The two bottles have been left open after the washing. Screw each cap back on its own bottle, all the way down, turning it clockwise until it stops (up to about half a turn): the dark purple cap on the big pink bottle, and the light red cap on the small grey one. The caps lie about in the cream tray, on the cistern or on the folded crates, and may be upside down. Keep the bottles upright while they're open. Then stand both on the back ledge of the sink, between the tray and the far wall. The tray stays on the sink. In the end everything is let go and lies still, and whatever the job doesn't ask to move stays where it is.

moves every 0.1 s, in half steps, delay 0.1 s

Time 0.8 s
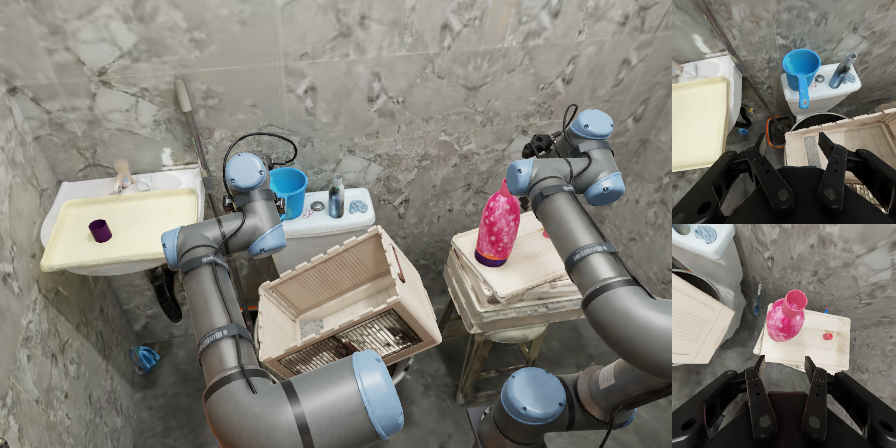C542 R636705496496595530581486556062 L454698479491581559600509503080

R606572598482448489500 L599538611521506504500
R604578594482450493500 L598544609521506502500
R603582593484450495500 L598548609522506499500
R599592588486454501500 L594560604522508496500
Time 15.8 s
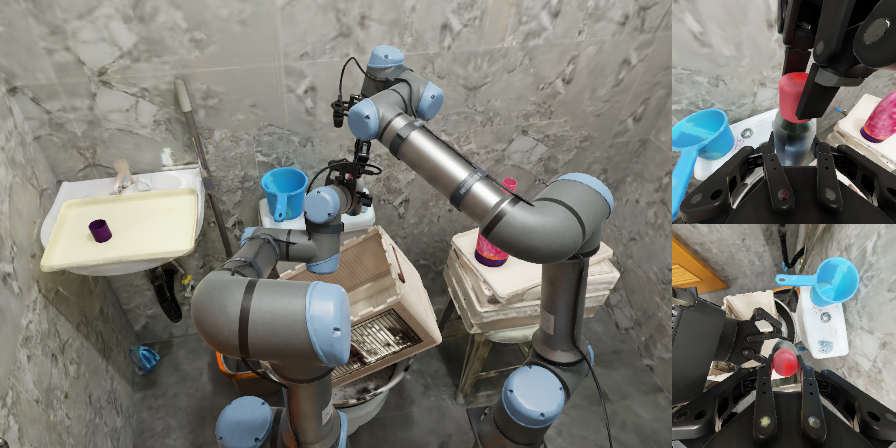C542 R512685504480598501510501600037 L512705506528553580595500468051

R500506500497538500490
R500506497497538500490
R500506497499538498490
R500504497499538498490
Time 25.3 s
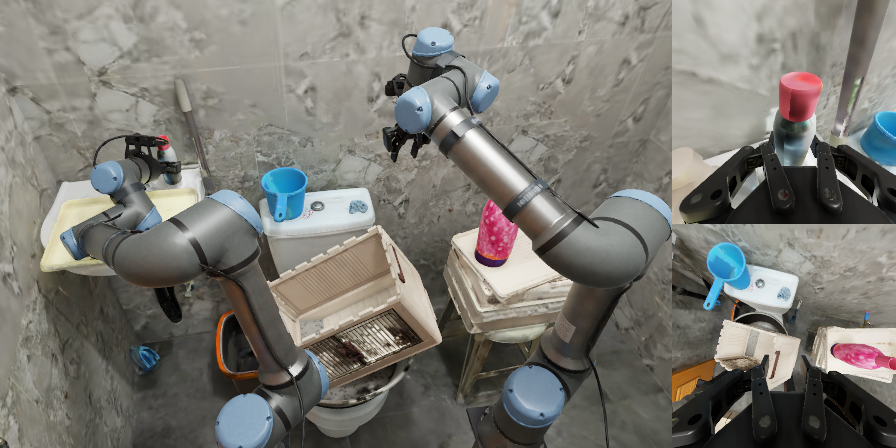C542 R541669496491598516593502536050 L374707544515547587599499484051

L500500500
hold
hold
hold
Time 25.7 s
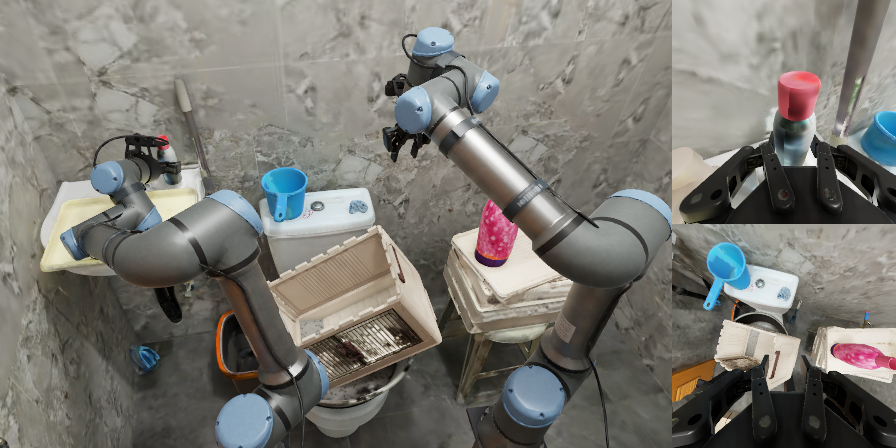C542 R541669496491598516593502536050 L374707544515547587599499484051

L500500500500500500527
L500500500500500500527
L500500500500500500527
L500500500500500500521
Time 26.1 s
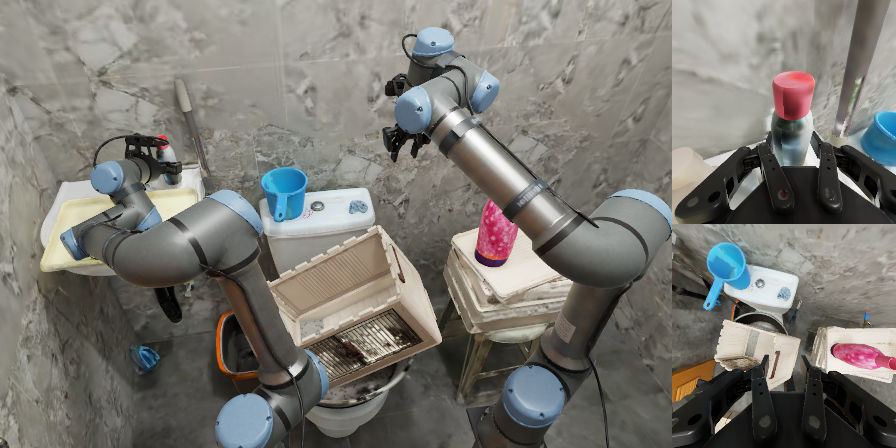C542 R541669496491598516593502536050 L374707544515547587599499484069

L500500500500500500508
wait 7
L499500498
L499498496
L497490482
L494482469
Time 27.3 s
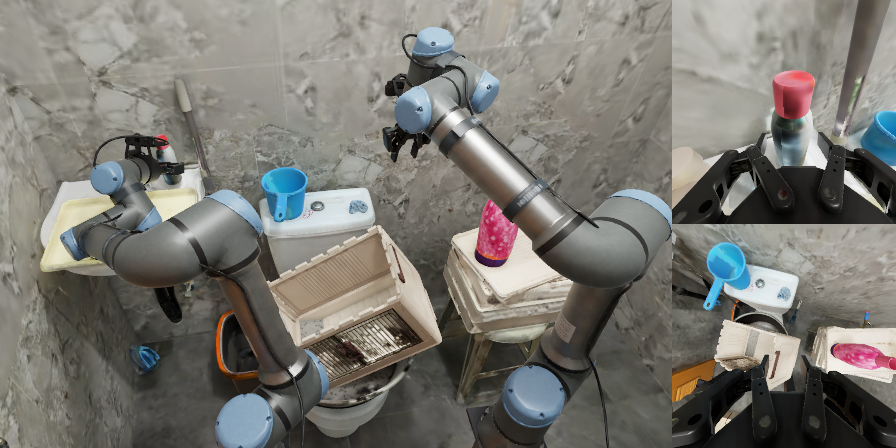C542 R541669496491598516593502536050 L374707543515547587599499484078

L489470446499498498500
L485466431495494496500
L476462412484486489492
L470466407476478485492
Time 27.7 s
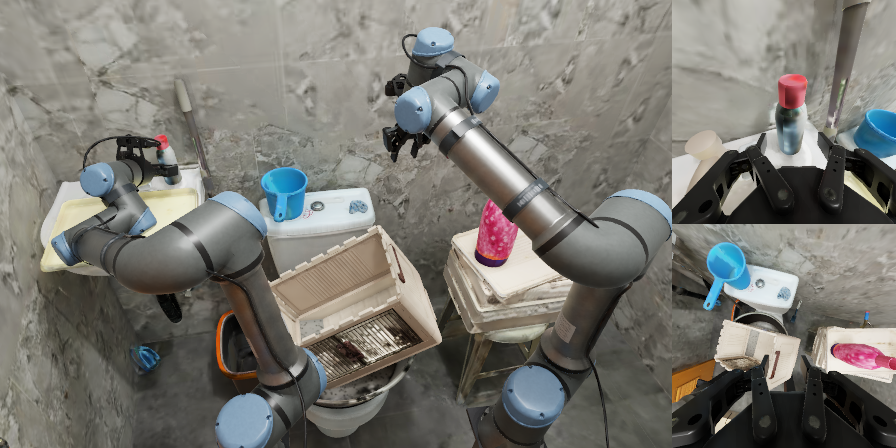C542 R541669496491598516593502536050 L371702532513550585599496487078

L460474405465466477493
L458482404455458471500
L452486403447452467500
L451486402444450469500
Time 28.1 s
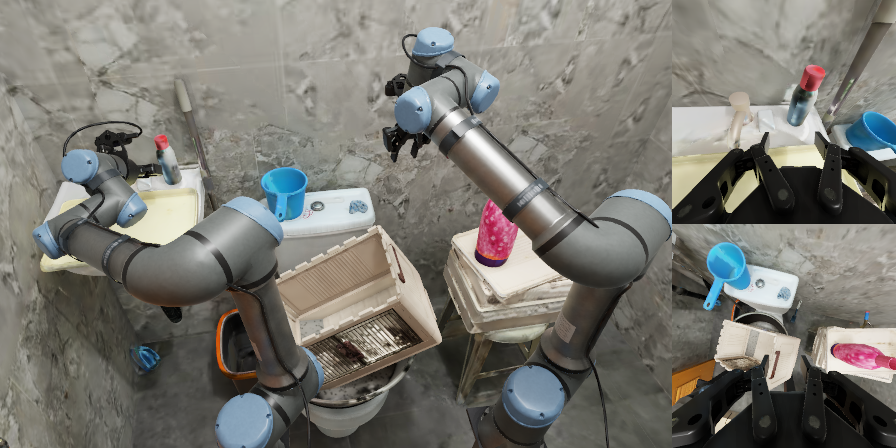C542 R541669496491598516593502536050 L364699514505570571597479514070

L447488400444448472500
L448486399442446476500
L446488395440446480500
L446490395438446481500
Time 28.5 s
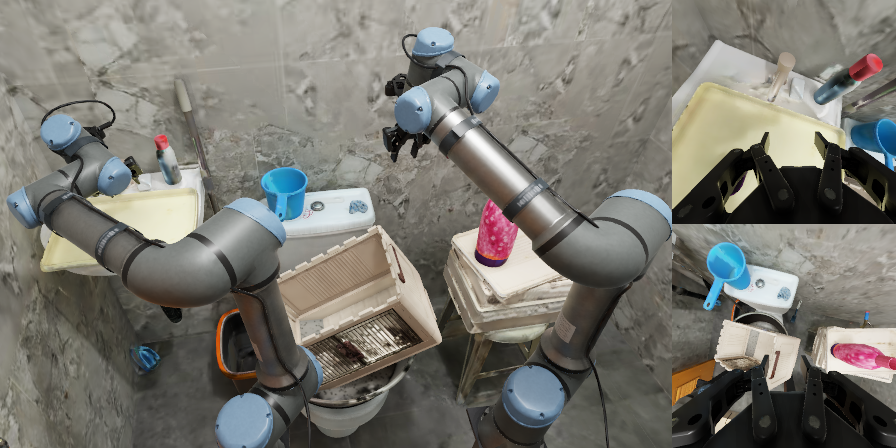C542 R541669496491598516593502536050 L355697496499591541581477554070

L450490405444452485500
L456490413448458487500
L465492431457468493500
L472494443465474497500
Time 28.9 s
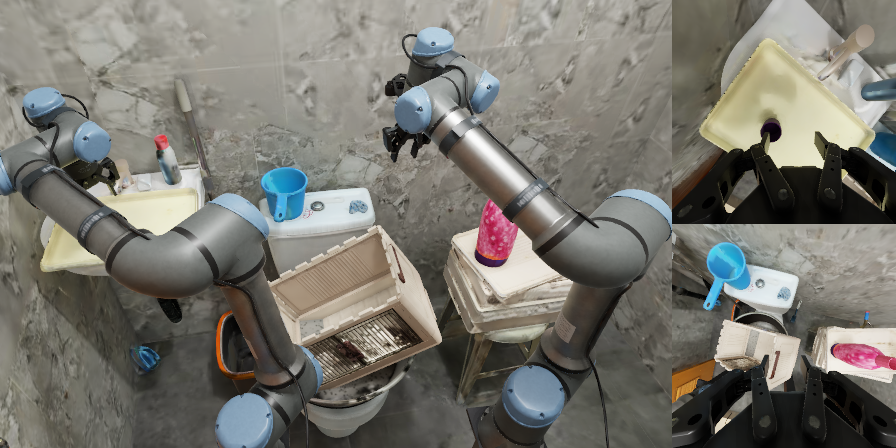C542 R541669496491598516593502536050 L346695479500600508561494579070

L485496471482486499500
L493498488493494500500
hold
hold
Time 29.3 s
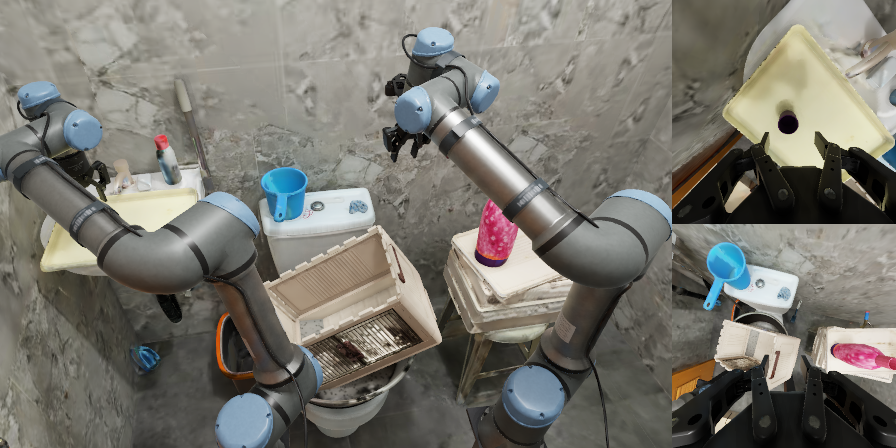C542 R541669496491598516593502536050 L344695475500600500556500583070

hold
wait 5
L500512500
L499526498
L499546498
